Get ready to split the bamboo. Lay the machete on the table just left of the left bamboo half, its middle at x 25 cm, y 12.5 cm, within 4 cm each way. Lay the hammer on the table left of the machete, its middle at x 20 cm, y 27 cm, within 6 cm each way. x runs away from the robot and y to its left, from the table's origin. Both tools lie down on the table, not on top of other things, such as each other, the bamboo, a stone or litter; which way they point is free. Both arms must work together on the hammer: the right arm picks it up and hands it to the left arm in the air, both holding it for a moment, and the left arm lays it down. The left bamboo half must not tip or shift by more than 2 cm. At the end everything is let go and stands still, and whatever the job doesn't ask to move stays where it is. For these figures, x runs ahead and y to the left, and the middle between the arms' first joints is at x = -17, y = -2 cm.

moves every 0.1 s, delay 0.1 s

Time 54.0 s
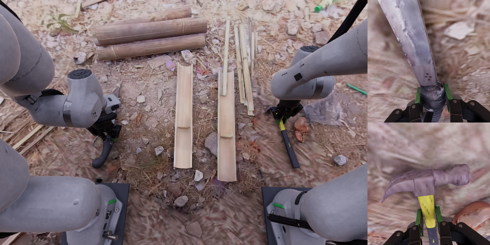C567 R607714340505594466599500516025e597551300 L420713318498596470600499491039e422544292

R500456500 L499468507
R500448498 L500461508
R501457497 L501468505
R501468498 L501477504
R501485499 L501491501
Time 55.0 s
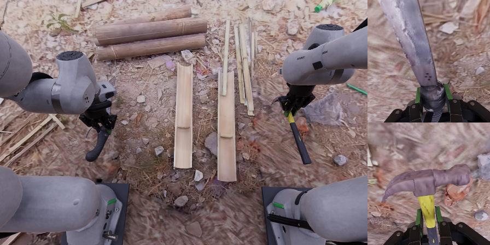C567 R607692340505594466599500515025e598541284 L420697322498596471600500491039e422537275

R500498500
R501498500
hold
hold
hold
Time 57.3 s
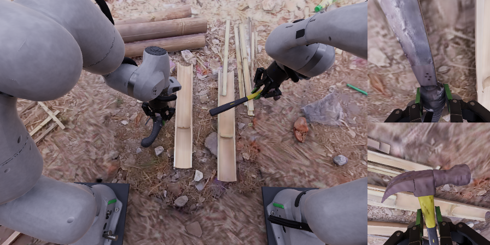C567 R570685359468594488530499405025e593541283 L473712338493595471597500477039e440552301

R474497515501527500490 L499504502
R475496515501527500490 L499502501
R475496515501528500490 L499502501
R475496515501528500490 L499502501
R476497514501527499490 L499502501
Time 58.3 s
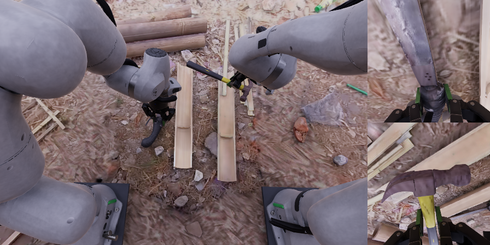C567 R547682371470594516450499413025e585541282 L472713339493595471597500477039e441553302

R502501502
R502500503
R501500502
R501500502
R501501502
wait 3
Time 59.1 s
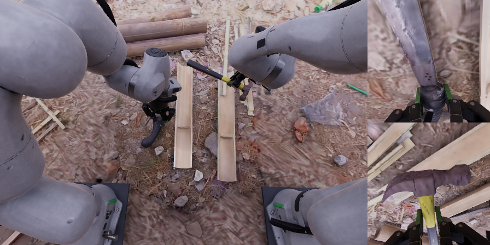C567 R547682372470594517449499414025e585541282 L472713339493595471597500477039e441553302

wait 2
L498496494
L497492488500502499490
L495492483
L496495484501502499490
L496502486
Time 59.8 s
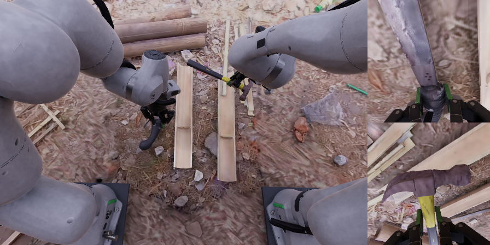C567 R548682372470594517449499414025e585541282 L471711334493596471597500475039e440550299

L497504487500502500490
L498503492
L499503498
L500502501
hold
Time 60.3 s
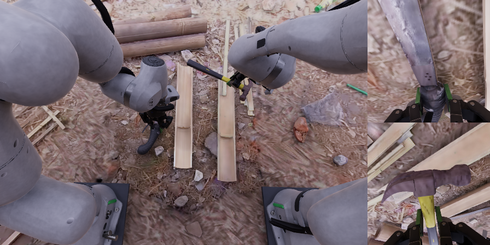C567 R547682372470594517449499414025e585541282 L470712330492596472596500473039e440550299

hold
hold
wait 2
L500499500500500500521
L500498500500500500521
L501485504500500500521
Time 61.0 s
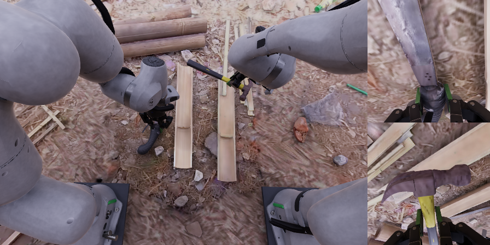C567 R547682372470594517449499414025e585541282 L470713331492596472596500473042e440550298

L501473506500500500514
L506460510499496499506
L510457511499494499500
L519452512498486499500
L526447512498479499500
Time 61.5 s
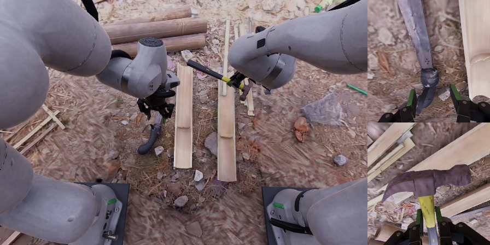C567 R547682372470594517449499414025e585541282 L473695336495596472598500481060e436543288

L534449517498476499500
L538455522498475499500
L546472529498474499500
L550482535498473499500
L553493538498474499500
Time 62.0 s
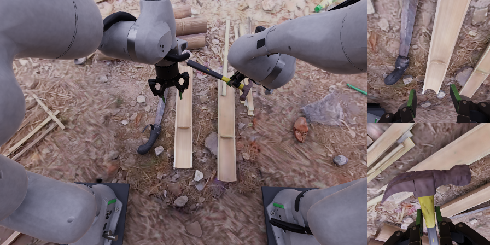C567 R547682372470594517449499414025e585541282 L492672348510595471596498528060e436540282

L554495539497474499500
L553496540498474499500
L553496541498474500500
L552497540498475500500
L551497539499476499500
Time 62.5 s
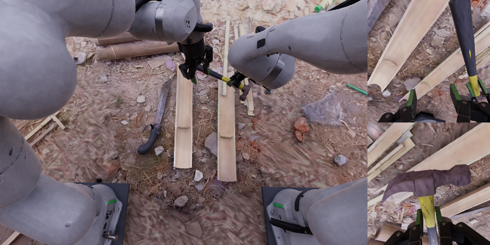C567 R547682372470594517449499414025e585541282 L519668368524594476571500570060e443549295

L539498531499481499500
L528499522499486500500
L513501510499493500500
L505502504
L499503500
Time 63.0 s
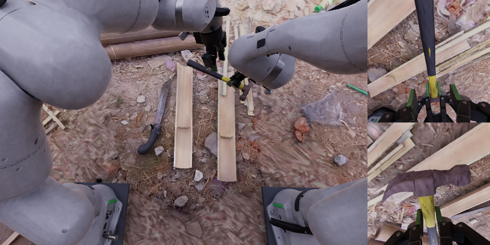C567 R547682372470594517449499414025e585541282 L534666380530594482551500586060e450556302

L500503501
L500503500
L501503500
L501502500
hold
hold
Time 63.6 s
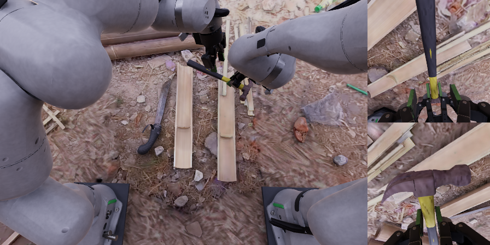C567 R547682372470594517449499414025e585541282 L533667380530594482551500586060e450557303

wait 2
L504513499500501500495
L508525498500501500495
L510531497
L510526498
L506517497501500500460
L505515497500500500460
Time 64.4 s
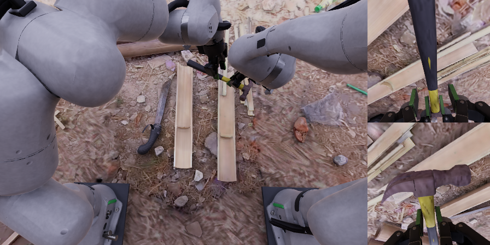C567 R547682372470594517449499414025e585541282 L537678379530594482551500586053e453561306

L503509498500500500460
L501502500500500500460
L500497501500500500467
L499498500500500500475
L499498500500500500475
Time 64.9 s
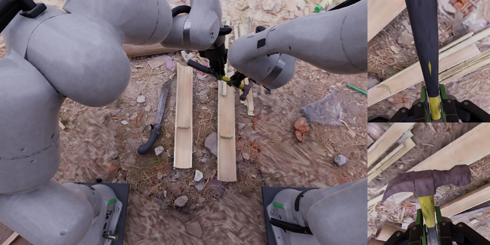C567 R548682372470594517449500414025e585541282 L538682378530594482551500586025e455563307

L499498500500500500475
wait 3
R501500499500500500535
R501500499500500500535
R505487496500500500535
R509475496500500500527
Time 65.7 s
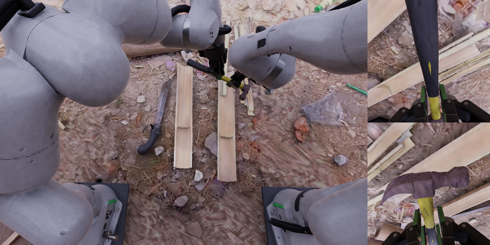C567 R548681372470594517449499414037e586540280 L538681378529594482551500586025e454562307

R518458490500500500518 L489500494500504500490
R526451487500500499509 L475500490500508500490
R539457484 L454500485500512500490
R547466484 L444499482500514500490
R540481488 L440500478499516500490
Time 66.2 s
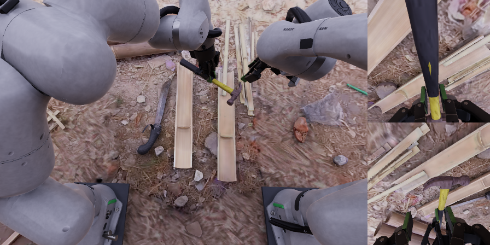C567 R560660366470594518449500414060e595535261 L525682374527594479563500578025e449558304

R527486491 L442499478500516500490
R510494496 L443499479500516500490
R505499499 L442499479500516500490
R501501501 L441500479499516500490
R501501502 L441500480500516500490
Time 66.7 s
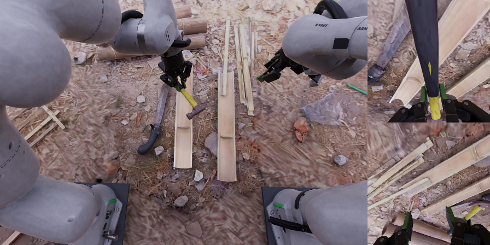C567 R570655363470594517449500414060e599534251 L494682363519594471583500555025e438548296

R501500502 L441500480500517500490
L441499479500517500490
L440499480500516500490
L440499480500516500490
L441499480500516500490
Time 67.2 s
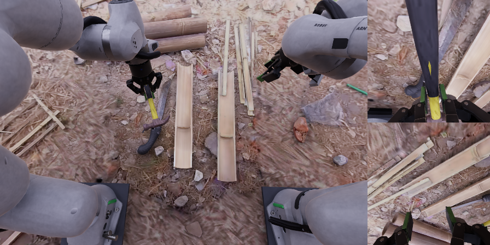C567 R570655364471594517449500414060e599534252 L463682352509594467596500527025e430542287

L441499480500516500490
L446508482500515500490
L451517483500513500490
L470533490500508500490
L484541496500504500490
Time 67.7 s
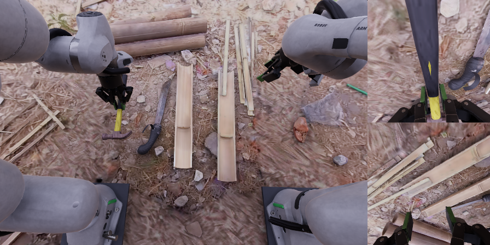C567 R570655364471594518449500414060e599534252 L435686342500594465600500501025e425539282

L497546501
L499545502
L499534503
L499525503
L500517502
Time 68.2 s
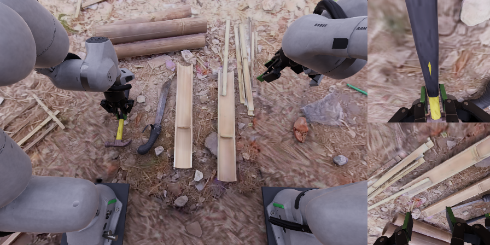C567 R570655364471594518449500414060e599534252 L433708341500594465600499498025e425548299

L499515501
L499512501
L499508501
L499502501
hold
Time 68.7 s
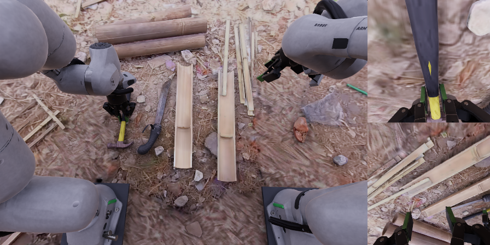C567 R570655364471594518449500414060e599534252 L433713342500594466600499498025e425551303

hold
hold
L499500500500501501535
L499500501500500501535
L500489504500500500535
L500479507500500500526
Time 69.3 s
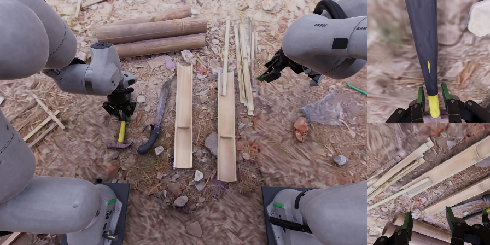C567 R570655364471594518449500414060e599534252 L433712342499594466600500498038e425550302

L500462513500500500518
L501453515500500500509
L502451517
L502453515
L502467512
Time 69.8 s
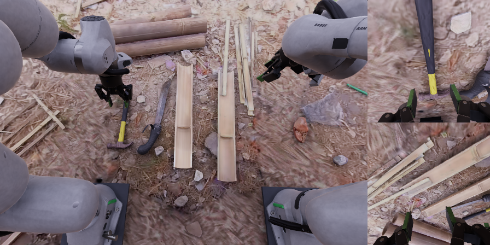C567 R570655364471594518449500414060e599534252 L432691350499594467600501498060e425543290

L501476508
L501492503
hold
L501503499
L501502500
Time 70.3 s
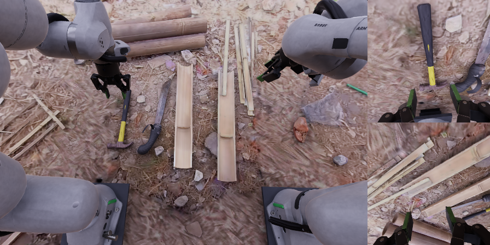C567 R570655364471594518449500414060e599534252 L433682353499594466600501498060e425540285

L501502500
L501502500
hold
hold
hold
hold
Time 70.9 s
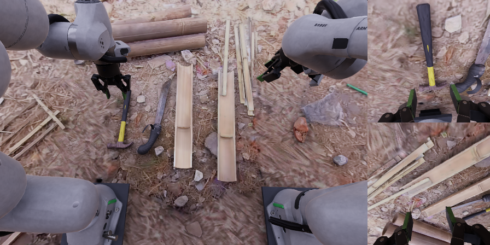C567 R570655364471594518449500414060e599534252 L433682353499594466600500498060e425541286

hold
hold
hold
hold
hold
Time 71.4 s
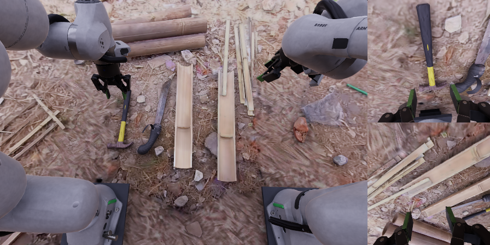C567 R570655364471594518449500414060e599534252 L433682353499594466600500498060e425541286

hold
hold
hold
hold
hold
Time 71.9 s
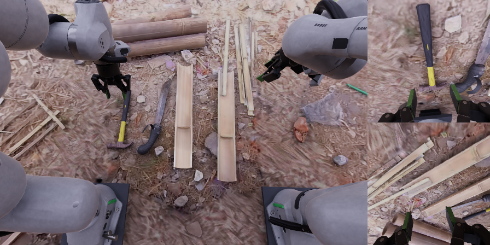C567 R570655364471594518449500414060e599534252 L433682353499594466600500498060e425541286

done
